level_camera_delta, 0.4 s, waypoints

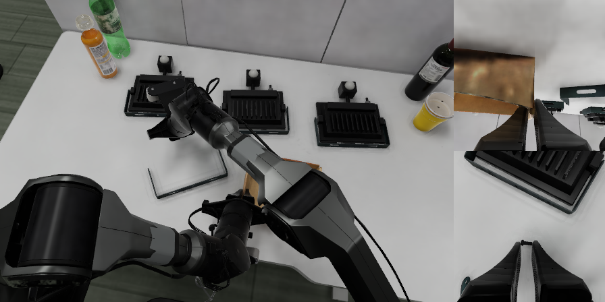R -124 655 391, -29 90 32, 89 13 44, 11. L 35 654 224, 18 68 71, -98 8 18, 6. Camera 705, 0 89 45, 100 0 0

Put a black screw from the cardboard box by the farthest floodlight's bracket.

R478529511509491499495 L499501500500499499496
